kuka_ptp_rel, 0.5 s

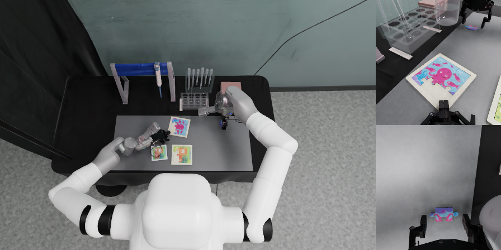R joints 89 28 -118 -59 27 25 61, 515 -213 29, 0 0 -100, 100 4 0, 61. L joints -27 49 61 -90 -40 3 -14, 442 88 17, 53 -71 -47, -80 -59 0, 0. Camera 19 -30 1186, 38 1 -93, 4 -100 1

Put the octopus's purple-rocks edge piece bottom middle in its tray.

R: PTP_REL {A1 -1.49, A2 -0.89, A3 0.02, A4 1.81, A5 0.02, A6 -0.81, A7 -0.69}
R: GRIP(55.0)
